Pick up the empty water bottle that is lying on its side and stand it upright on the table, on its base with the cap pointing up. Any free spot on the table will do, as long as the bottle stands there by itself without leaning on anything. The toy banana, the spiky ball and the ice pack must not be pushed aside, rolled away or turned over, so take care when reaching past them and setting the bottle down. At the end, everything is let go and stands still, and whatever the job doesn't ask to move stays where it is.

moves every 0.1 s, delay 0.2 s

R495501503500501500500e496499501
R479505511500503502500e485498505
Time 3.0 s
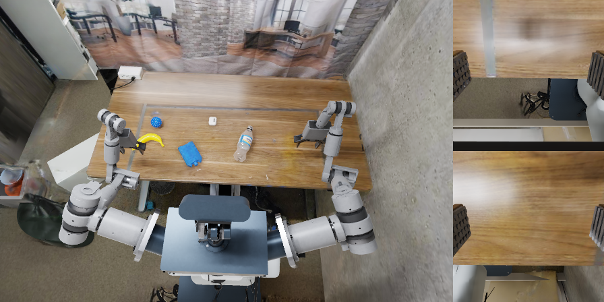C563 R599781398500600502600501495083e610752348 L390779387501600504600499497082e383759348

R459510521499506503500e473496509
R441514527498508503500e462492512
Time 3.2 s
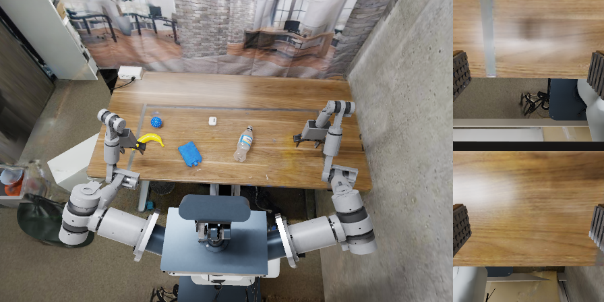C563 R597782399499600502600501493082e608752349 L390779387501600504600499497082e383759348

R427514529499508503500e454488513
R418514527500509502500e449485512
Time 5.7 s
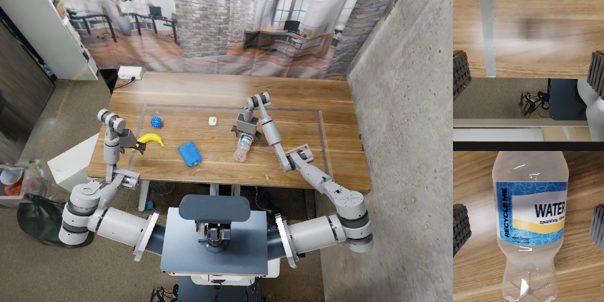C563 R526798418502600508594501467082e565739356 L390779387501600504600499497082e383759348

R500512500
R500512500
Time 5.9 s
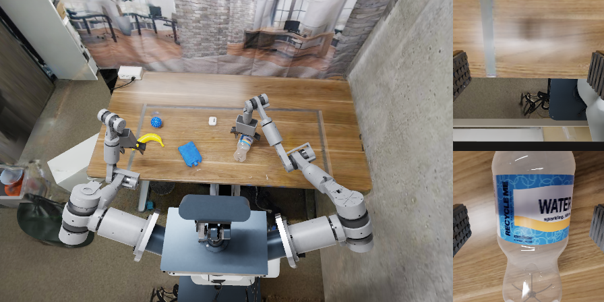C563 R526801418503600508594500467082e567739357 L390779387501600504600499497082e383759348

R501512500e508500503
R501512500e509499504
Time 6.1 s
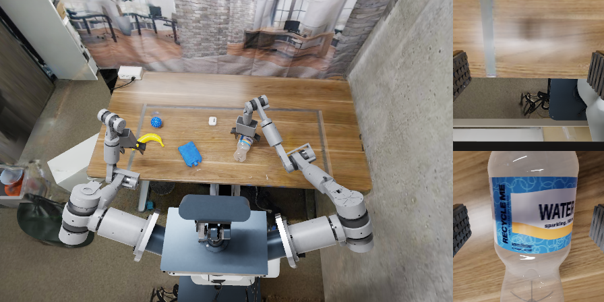C563 R526804418502600508594500467082e568740356 L390779387501600504600499497082e383759348

R503513502
R501512501
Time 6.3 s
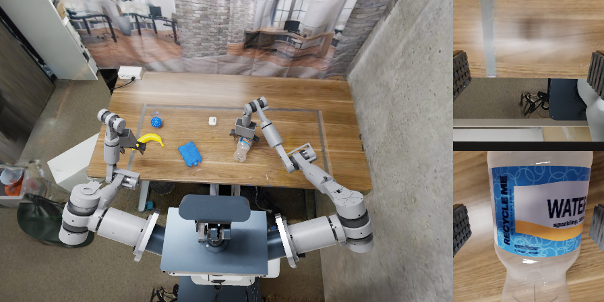C563 R525806417502600508594501467082e569740356 L390779387501600504600499497082e383759348

R500511500
R501509500500500499495
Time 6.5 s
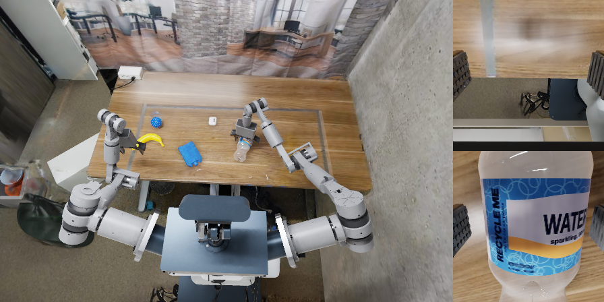C563 R526809418503600508594500467082e569740356 L390779387501600504600499497082e383759348

R501507500500500499495e506497504
R500503500500500500494e507497505
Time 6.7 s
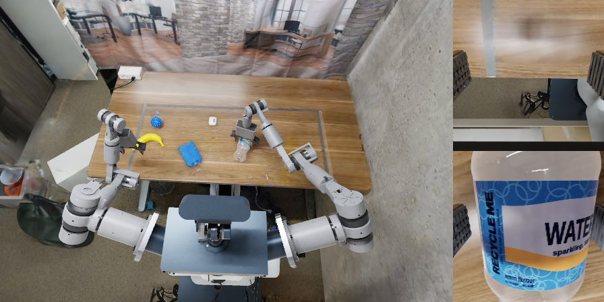C563 R526811418503600508594500466082e570741356 L390779387501600504600499497082e383759348

R502500501500500500494
R500500501500500500494
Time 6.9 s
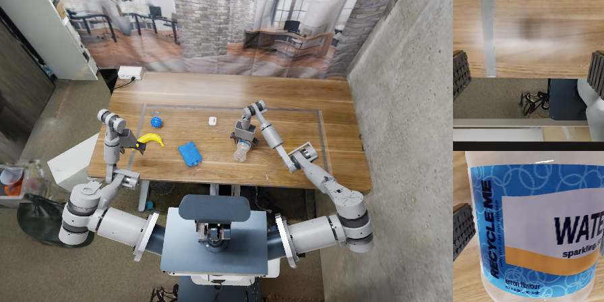C563 R526812418503600508594500467077e570740357 L390779387501600504600499497082e383759348

R500500500500500500494
R500500500500500500494
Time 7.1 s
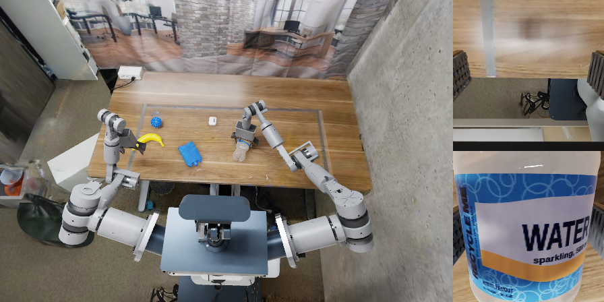C563 R526812418503600508594499467073e571740357 L390779387501600504600499497082e383759348

R500500500500500500494
R500490501506500498494
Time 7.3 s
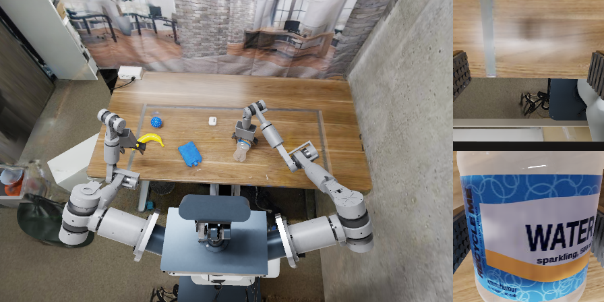C563 R526812418503600508594500467069e571740357 L390779387501600504600499497082e383759348

R500480503511499497494
R500475504514497496495
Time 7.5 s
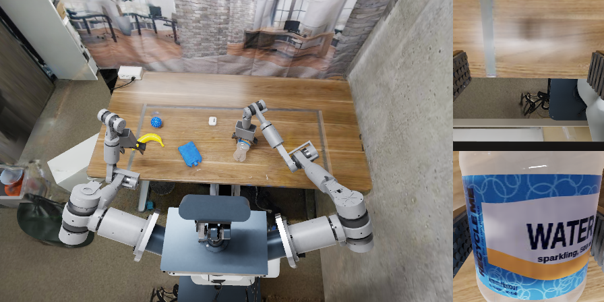C563 R526811419504599510594500467066e571740357 L390779387501600504600499497082e383759348

R501474505516498495495
R500486502509499497507e509501501
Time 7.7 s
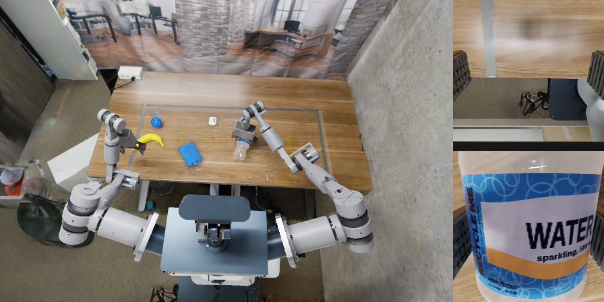C563 R526806419506598519595500468066e572742355 L390779387501600504600499497082e383759348

R499497500e506498503
R502500501
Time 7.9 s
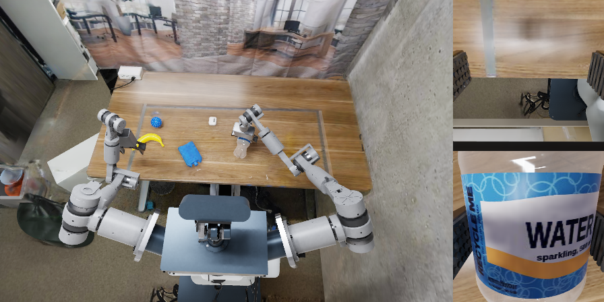C563 R526801420510595530595500469066e574744355 L390779387501600504600499497082e383759348

hold
hold
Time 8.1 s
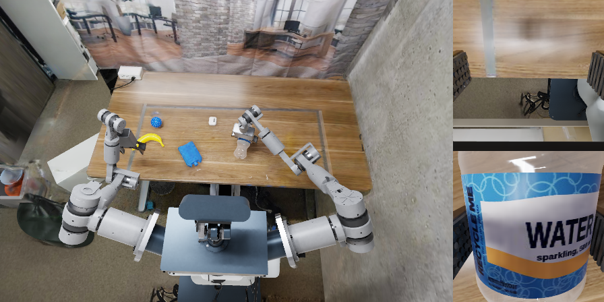C563 R526802419511595529595499469066e575743355 L390779387501600504600499497082e383759348

R501489502508499499500
R501479504515497497500
R500479504517497496500
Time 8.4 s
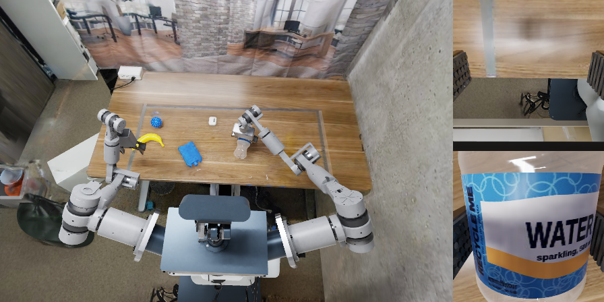C563 R526800420511594532595500469066e575744355 L390779387501600504600499497082e383759348

R501482503517498496500
R500485501517498496500
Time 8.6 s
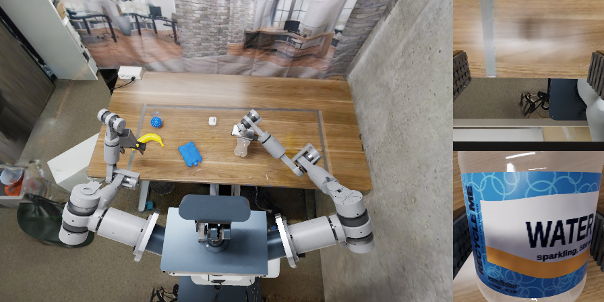C563 R526795421513589544596501471066e577745354 L390779387501600504600499497082e383759348

R500487501517498496500e510503499
R500490501517497496500e510502499
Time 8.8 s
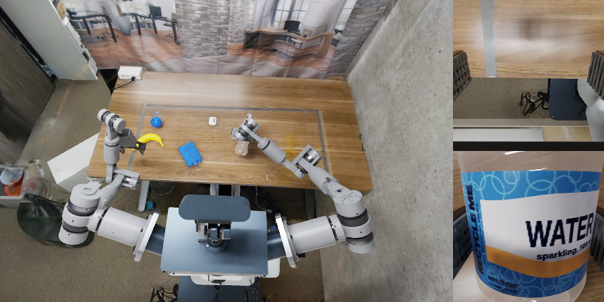C563 R527791422515582555596501473066e579747353 L390779387501600504600499497082e383759348

R501491502517497495500
R500493501516498496500
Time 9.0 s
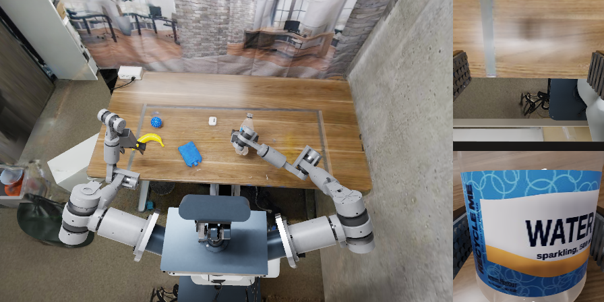C563 R527789422517573566597501474066e581748352 L390779387501600504600499497082e383759348

R499496500516498497500
R500498499517498497500
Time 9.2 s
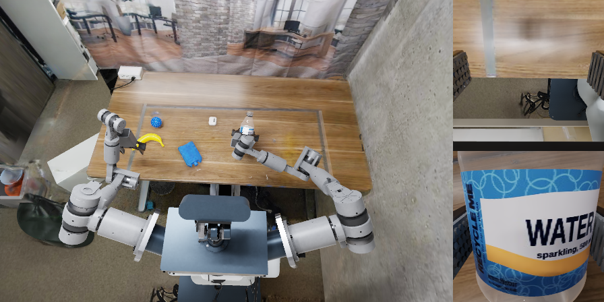C563 R528787423519563575597500476066e582749351 L390779387501600504600499497082e383759348

R500498499517498496500
R500500499516497496500
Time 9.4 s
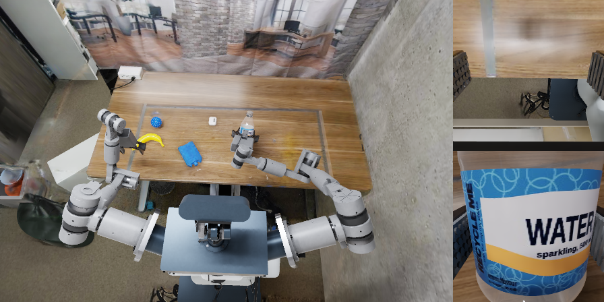C563 R528785424519552583597501477066e583751349 L390779387501600504600499497082e383759348

R499502499517497497500
R500503499517498497500
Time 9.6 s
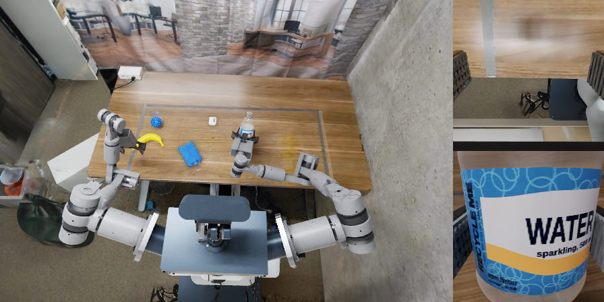C563 R527784424519540590598501479066e584753347 L390779387501600504600499497082e383759348

R500503498516498497500e496505493
R500502498517498497500e493505493
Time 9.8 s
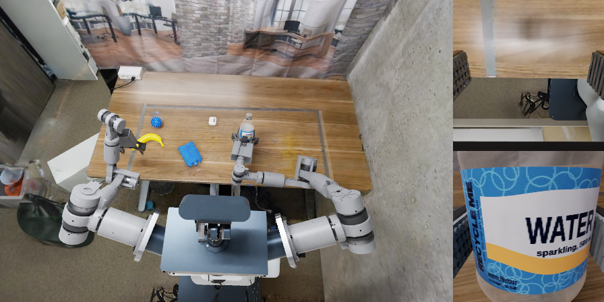C563 R527785424518526595598501481066e585755344 L390779387501600504600499497082e383759348

R499501499517498497500
R499502499513499497500
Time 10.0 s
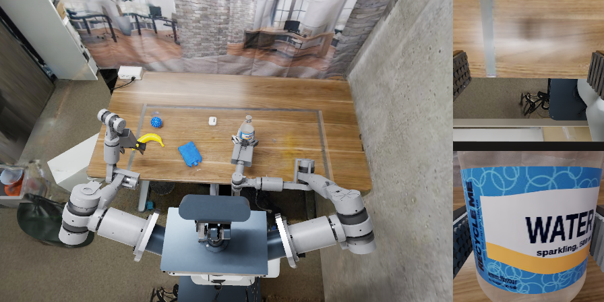C563 R528785424517513598598501482066e584757342 L390779387501600504600499497082e383759348

R499502499511499498500
R500502499506499499500
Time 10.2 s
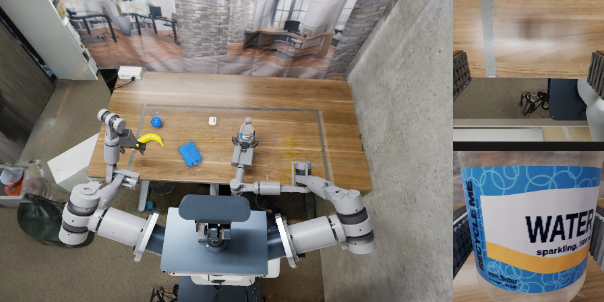C563 R528785424517501599599501483066e582758340 L390779387501600504600499497082e383759348

R500502499
hold
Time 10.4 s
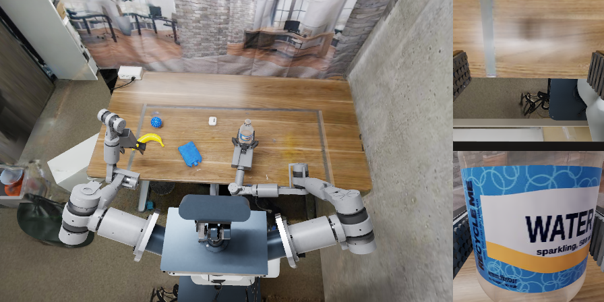C563 R528785424516494599599501484066e580759339 L390779387501600504600499497082e383759348

hold
hold
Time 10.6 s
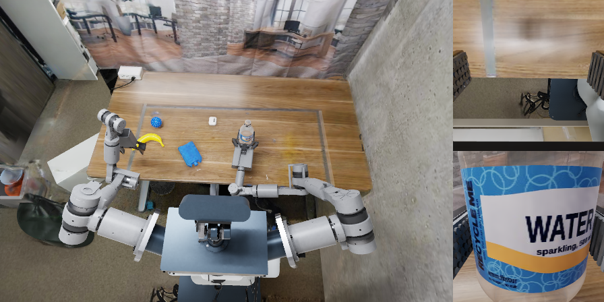C563 R528786424516493599599500484066e580759339 L390779387501600504600499497082e383759348

R500501500
R500502500
R500502500
R500503500
R500503500
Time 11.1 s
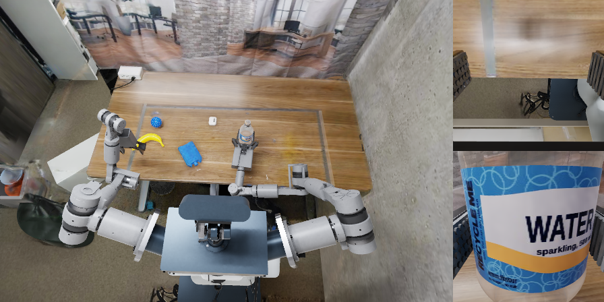C563 R527786424515493599599500485066e580759338 L390779387501600504600499497082e383759348

R500502500
R500502500
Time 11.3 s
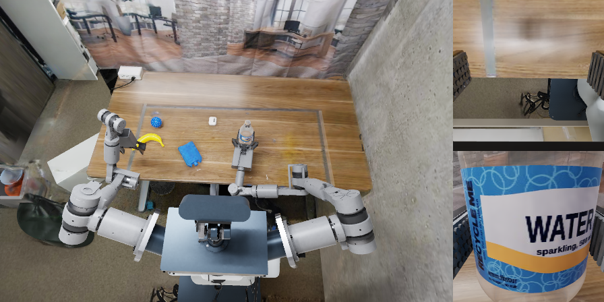C563 R527786424515493599599500485066e579759338 L390779387501600504600499497082e383759348

R500503500
R500503500
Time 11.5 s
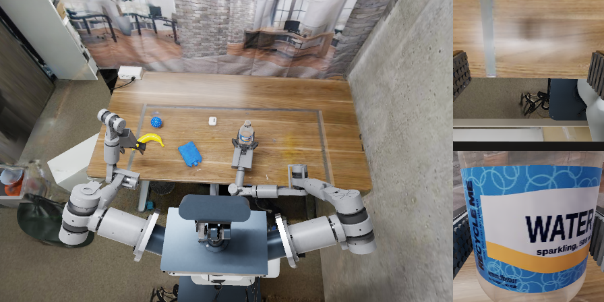C563 R527787424515493599599500485066e579759338 L390779387501600504600499497082e383759348

R500502500
R500502500
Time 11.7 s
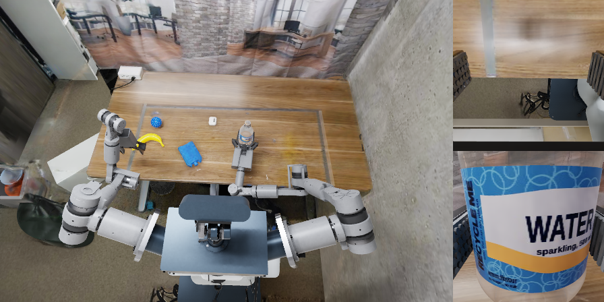C563 R527787424515493599599500485066e579759338 L390779387501600504600499497082e383759348

R500503499
R500503499
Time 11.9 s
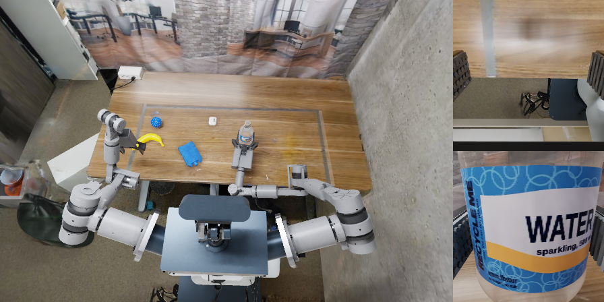C563 R527788424515493599599500485066e579760338 L390779387501600504600499497082e383759348

R500503500
R500502500
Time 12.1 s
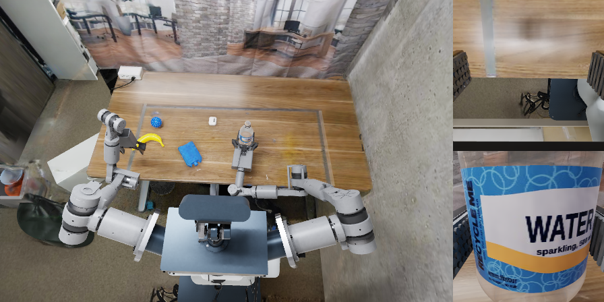C563 R527788424515493599599500485066e579760337 L390779387501600504600499497082e383759348

R500502500
R500503500
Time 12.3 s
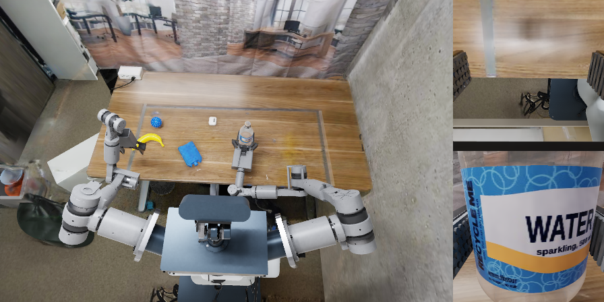C563 R527789424515493599599500485066e578760337 L390779387501600504600499497082e383759348

R500503500
R500503500
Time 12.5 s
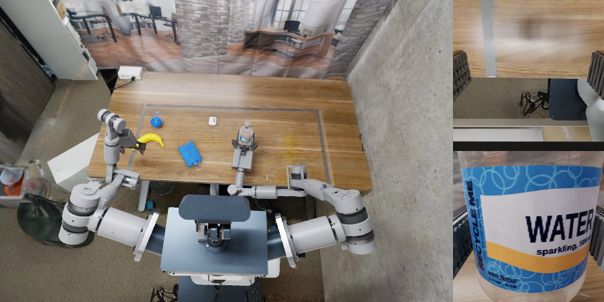C563 R527789424515493599599500485066e578760337 L390779387501600504600499497082e383759348

R500500500
R500500500
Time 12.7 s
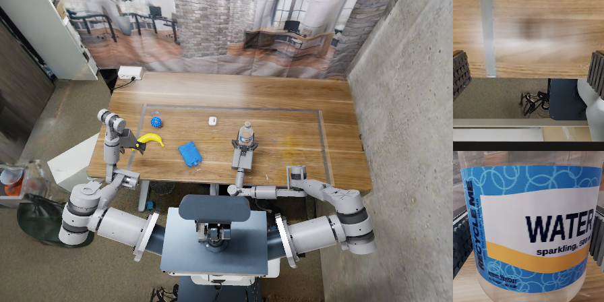C563 R527789424515493599599500485066e578760337 L390779387501600504600499497082e383759348

hold
hold
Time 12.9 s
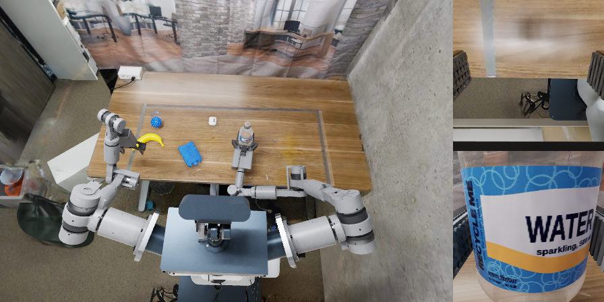C563 R527789424515493599599500485066e578760337 L390779387501600504600499497082e383759348

hold
R500500500500500500515
R500500500500500500515
R500501500500500500512
R500500500500500500505
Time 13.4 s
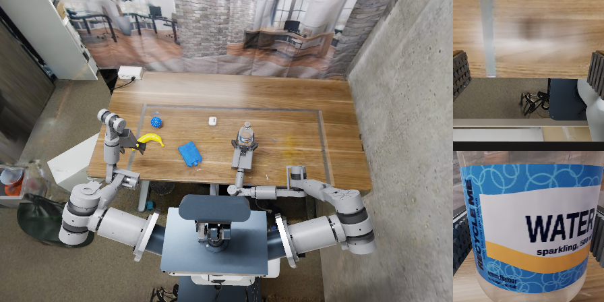C563 R527789424515493599599500485072e578760337 L390779387501600504600499497082e383759348

hold
hold
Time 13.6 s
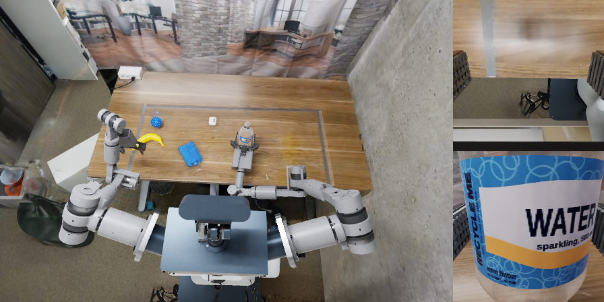C563 R527790424515493599599500485079e578760337 L390779387501600504600499497082e383759348

hold
R499495493
R498489486
R497482475
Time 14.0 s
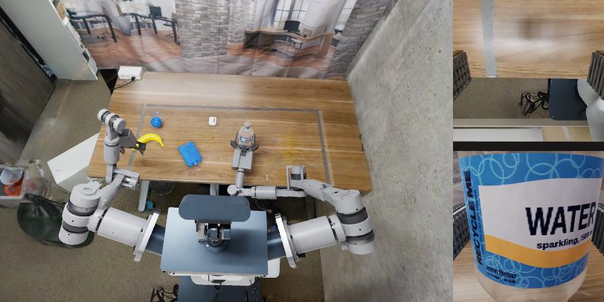C563 R527789423515493599599500485079e578760337 L390779387501600504600499497082e383759348

R496477466
R495475464
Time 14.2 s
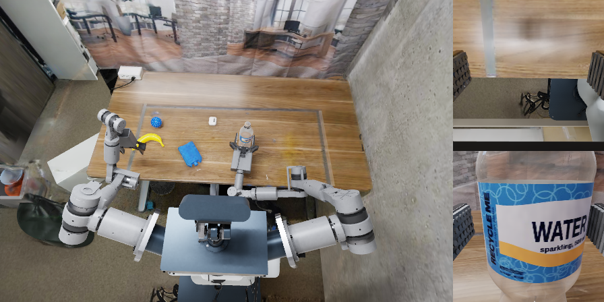C563 R526786419515493599599500485079e579760336 L390779387501600504600499497082e383759348

R494474463
R494477466
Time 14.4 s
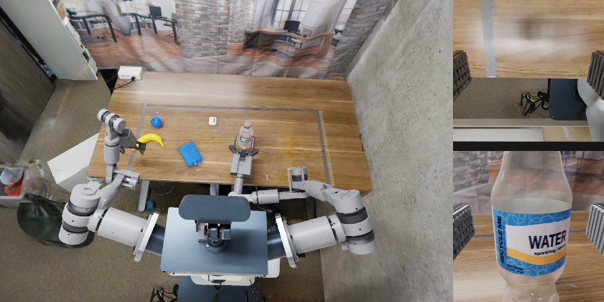C563 R525781411515493599599500485079e580761336 L390779387501600504600499497082e383759348

R495479470
R497489484
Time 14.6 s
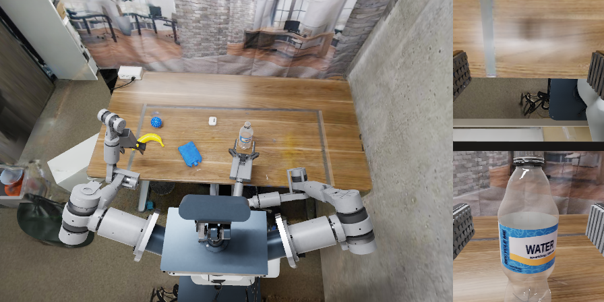C563 R524775404516493599599499484079e580762335 L390779387501600504600499497082e383759348

R499498497
hold
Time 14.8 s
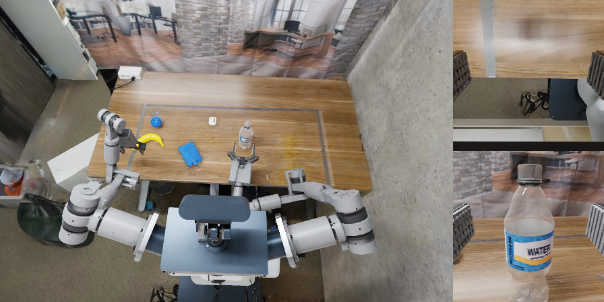C563 R523771398515493599599500485079e579762334 L390779387501600504600499497082e383759348

hold
hold
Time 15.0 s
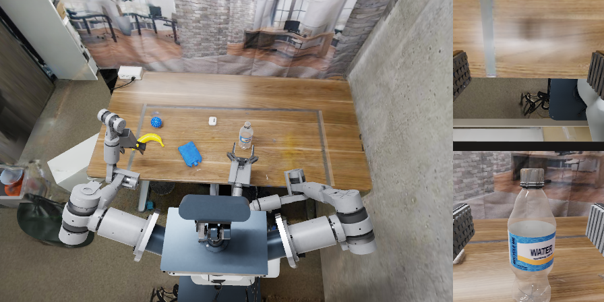C563 R523771398515493599599500485079e579762334 L390779387501600504600499497082e383759348

hold
hold
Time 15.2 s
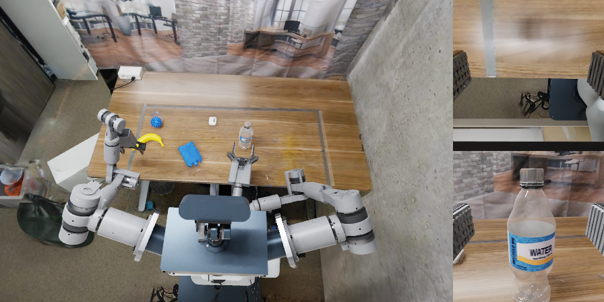C563 R523771398515493599599500485079e579762334 L390779387501600504600499497082e383759348

hold
hold
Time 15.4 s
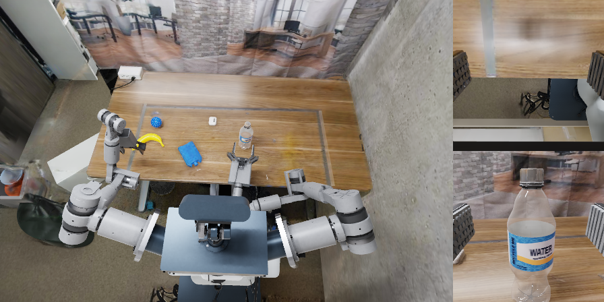C563 R523771398515493599599500485079e579762334 L390779387501600504600499497082e383759348

hold
hold
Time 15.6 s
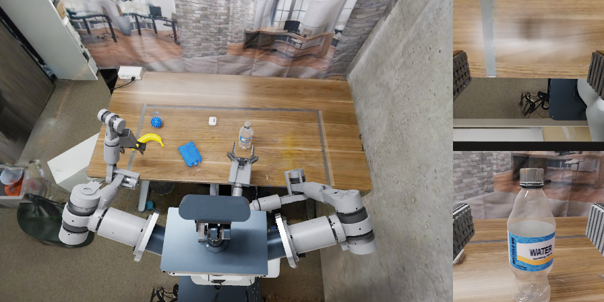C563 R523771398515493599599500485079e579762334 L390779387501600504600499497082e383759348

hold
hold
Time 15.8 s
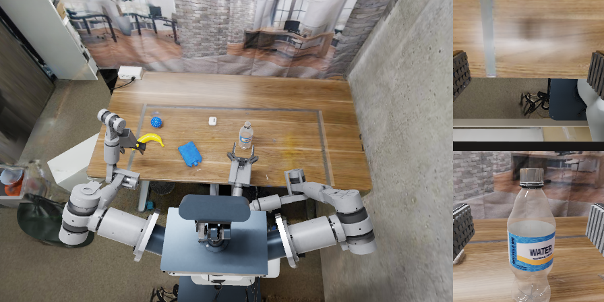C563 R523771398515493599599500485079e579762334 L390779387501600504600499497082e383759348

hold
hold
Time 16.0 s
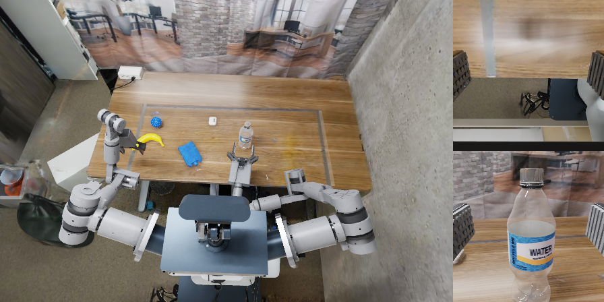C563 R523771398515493599599500485079e579762334 L390779387501600504600499497082e383759348

done
